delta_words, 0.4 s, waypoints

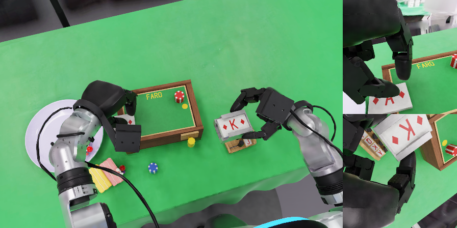R 156 631 255, -67 71 -21, -29 0 96, 53, tips 12 47 133, 11 111 128, -32 41 64. L -106 646 276, 21 98 6, -56 17 -81, 13, tips 6 -74 121, 6 -95 128, -39 -44 57. Camera 771, 0 92 40, 100 0 0

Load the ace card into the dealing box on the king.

R right 0 close 17t500500500i500501500 L left 12 up 5 away 1 tipnear 5 ccw 13 tipright 14 open 16t499504501i499497501
